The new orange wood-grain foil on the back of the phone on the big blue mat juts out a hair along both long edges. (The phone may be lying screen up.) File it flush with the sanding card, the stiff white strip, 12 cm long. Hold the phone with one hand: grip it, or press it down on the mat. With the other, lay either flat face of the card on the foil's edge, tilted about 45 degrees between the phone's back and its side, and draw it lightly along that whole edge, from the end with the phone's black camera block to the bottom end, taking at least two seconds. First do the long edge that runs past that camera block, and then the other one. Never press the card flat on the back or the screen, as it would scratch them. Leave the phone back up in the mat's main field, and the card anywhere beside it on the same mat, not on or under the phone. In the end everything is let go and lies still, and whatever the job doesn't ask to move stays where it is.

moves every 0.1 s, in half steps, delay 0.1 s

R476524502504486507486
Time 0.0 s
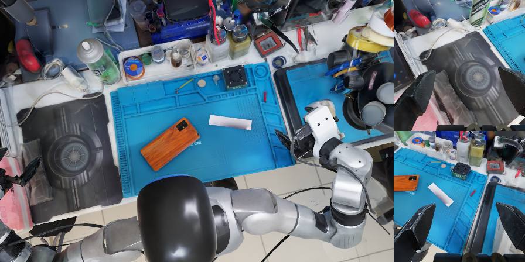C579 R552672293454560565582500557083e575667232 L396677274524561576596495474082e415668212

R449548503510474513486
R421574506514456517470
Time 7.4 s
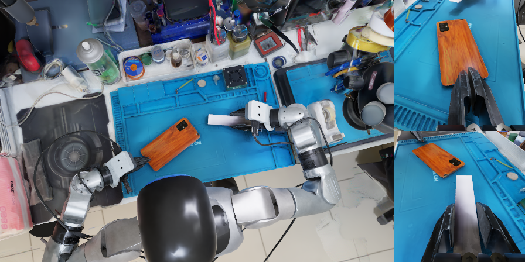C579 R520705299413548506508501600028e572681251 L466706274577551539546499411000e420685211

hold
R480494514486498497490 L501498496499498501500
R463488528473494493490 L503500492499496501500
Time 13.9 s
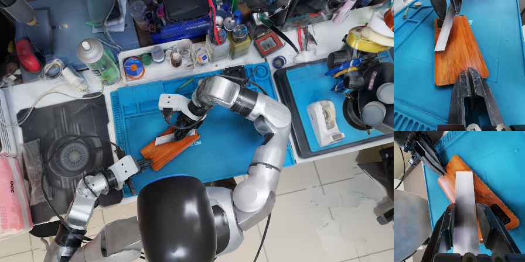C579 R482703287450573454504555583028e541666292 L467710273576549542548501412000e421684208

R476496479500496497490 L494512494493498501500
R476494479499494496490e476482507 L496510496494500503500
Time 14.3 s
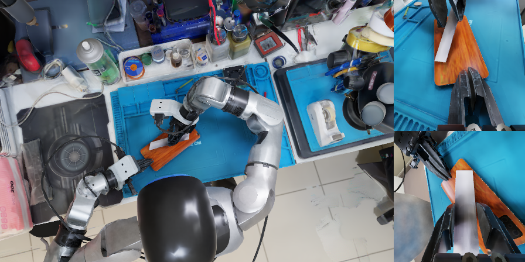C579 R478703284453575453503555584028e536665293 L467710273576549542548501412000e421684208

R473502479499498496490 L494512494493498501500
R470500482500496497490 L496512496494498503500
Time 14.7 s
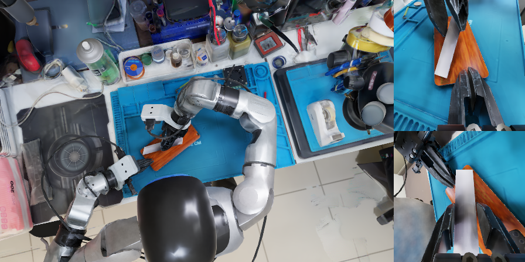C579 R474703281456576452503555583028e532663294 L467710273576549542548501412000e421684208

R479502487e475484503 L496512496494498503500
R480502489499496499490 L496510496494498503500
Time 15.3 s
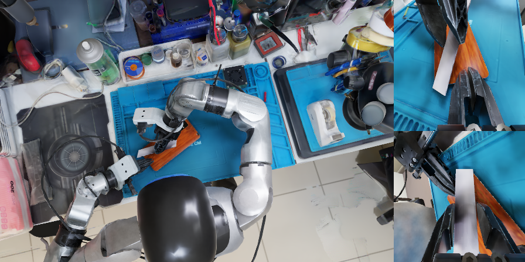C579 R471704279459576450503556583028e527662294 L467710273576549542548501412000e421684208

R497498497 L494512494494500503500
L496510496494500503500
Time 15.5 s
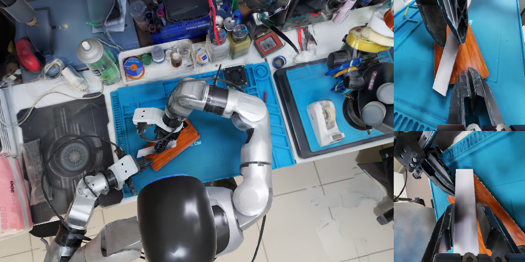C579 R471704279459576450503556583028e527662294 L467710273576549542548501412000e421684208

L494512497494498503500
L494512494494498503500
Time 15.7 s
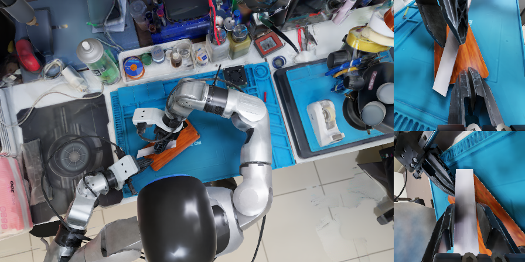C579 R470704279459576450503556583028e527662294 L467710273576549542548501412000e421684208

R501492510 L494512494494498503500
R504486518 L496510496494498503500
R518482530507492501490 L494510497494498503500
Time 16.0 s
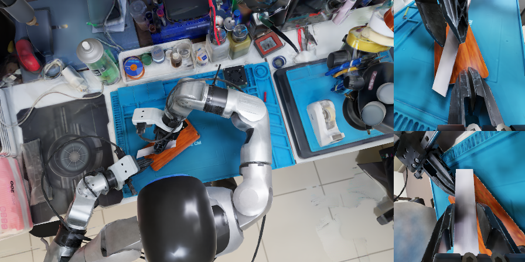C579 R470703279459576450502556583028e527661294 L467710273576549542548501412000e421684208

R530486538513486504490 L496512496494500503500
R540490537524474513490 L494512494494500503500
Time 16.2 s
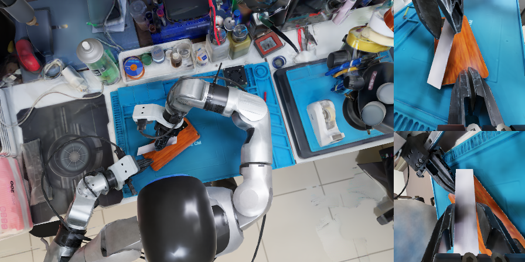C579 R472701282459577450500554584028e528659294 L467710273576549542548501412000e421684208

R544496530530464518490 L494512494494498503500
R545498522535456524490 L496512496494498503500
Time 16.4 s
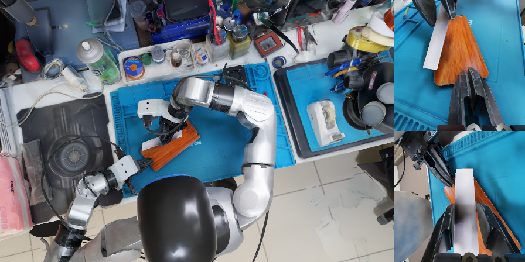C579 R475700285460578453492548587028e531657294 L467710273576549542548501412000e421684208

R541500515538450527490 L494510497494498503500e493486501
R541500513540448528490 L496512496494498503500e492484503
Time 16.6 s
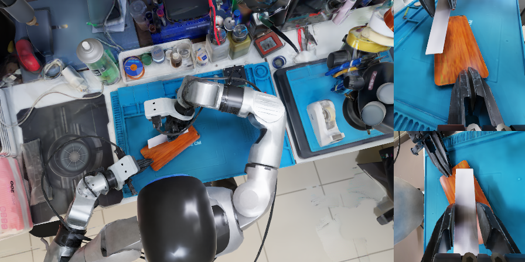C579 R479700287460580456477538590028e537655293 L467710273576549542548501412000e421683208

R538500513540448528490 L496510496493498501500
R537500511540448528490 L496510496493498501500
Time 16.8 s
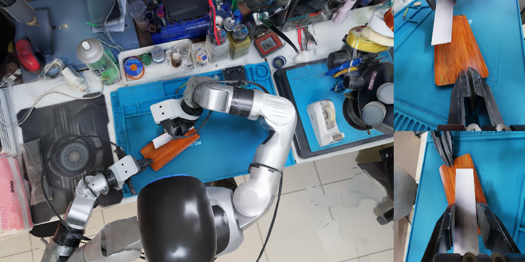C579 R483699289459581459462525589028e542655291 L467710273576549542548502412000e420682208

R535500510541448530490 L496510496493498501500
R533500504541448530490 L494512494493498501500
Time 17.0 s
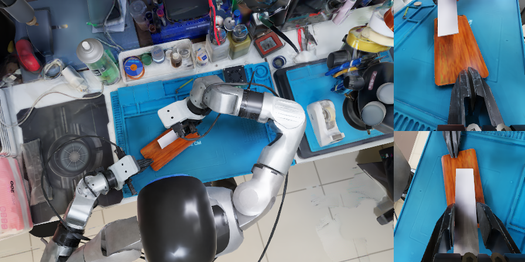C579 R486699290457582462447511584028e547655289 L467710273576549542548501412000e420682208

R527498501543448531490 L496512496493498501500
R523498497541448532490 L494502497493498501500
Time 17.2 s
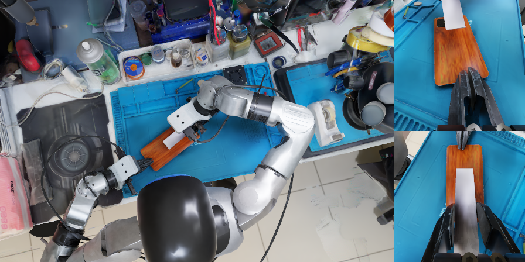C579 R489700290455582465435497576028e552656287 L467710273576549542548501412000e420682208

R523498497541450535490 L494492497493498501500
R523498494541450535490 L487490504494498503500
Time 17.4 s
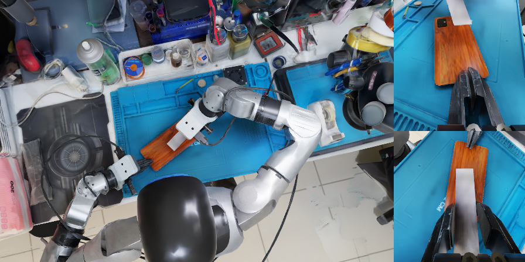C579 R491700290452582468426482565028e555657285 L467710273576550542548500413000e420681208

R520496494541450535490 L483488514
R521496499538454532490e525524477 L485492518e489488517
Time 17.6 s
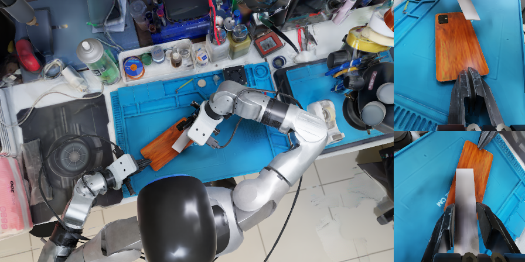C579 R493700289448580470420467551028e558658282 L466710274575552541549498413000e419680209

R524498501537458531490e520526480 L487498518e492492517
R527498513531466525490 L496506510
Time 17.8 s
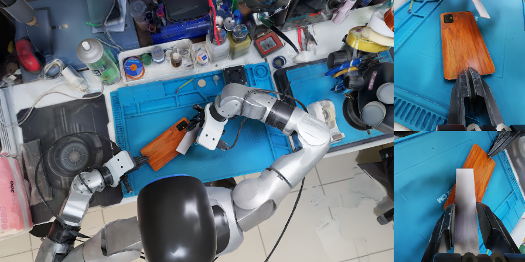C579 R495700289444578471418455536028e560660280 L464710275574553541550498413000e418680210

R528498520526474520490 L500510506
R527502521513486510490 L501512501
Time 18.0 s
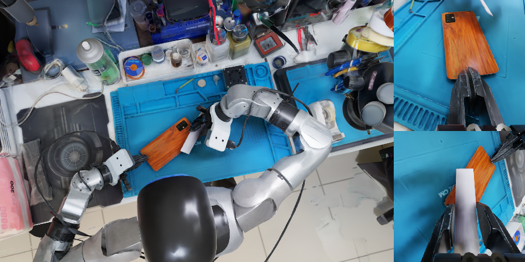C579 R497700290441576472419446523028e562662279 L464710276575552541549498413000e418680211

R523506520506494506490 L497514500
R514504511 L496514499
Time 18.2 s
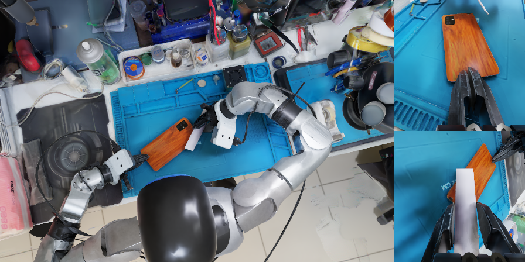C579 R499700292440575473420443517028e562663279 L464710277576550542549500413000e418680211

R509504506 L496512499
R506504500 L494512497
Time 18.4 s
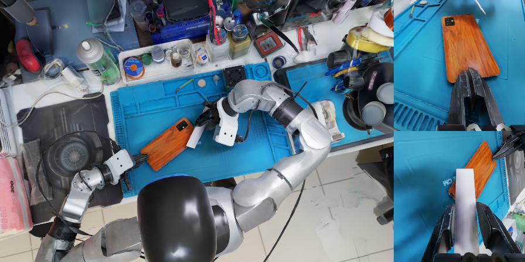C579 R500700293439575473420442517028e562663279 L464710277576549542548500412000e418681211

R506504500 L494512497494498503500
R504504499 L494512497
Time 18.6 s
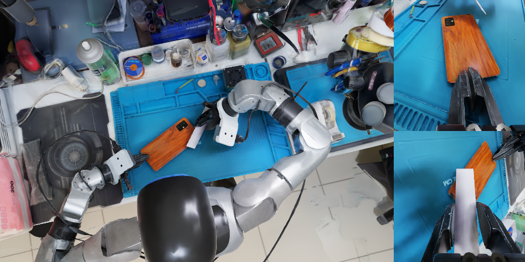C579 R500700293440575473420442516028e562663279 L465710277576549542548500412000e418681211

R503502500 L494512497494498503500
R503502500 L494512497
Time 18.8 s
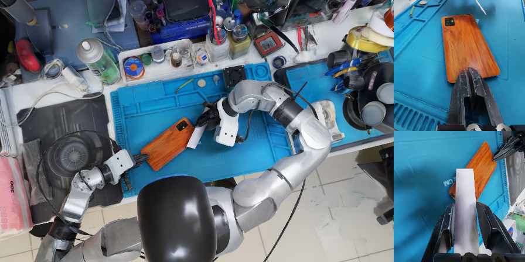C579 R500700293440575473420442517028e562663279 L465710277576549542548500412000e418681211

L494512497494498503500
L494512497
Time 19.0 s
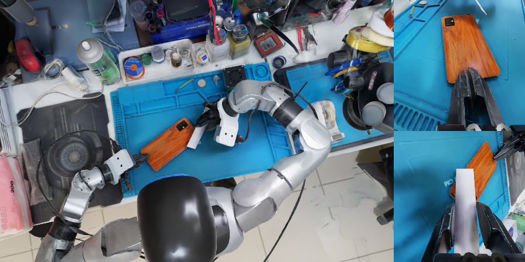C579 R501700293440575473420442517028e562663279 L465710277576549542548500412000e418681211

L494512497494498503500
L494512497494498503500
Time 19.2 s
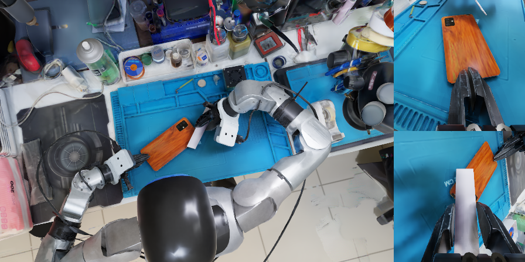C579 R501700293440575473420442517028e562663279 L465710277576549542548500412000e418681212

R509506514 L494512497494498503500
R518514527499500499490 L494512497494498503500
R520520534 L494512497494498503500
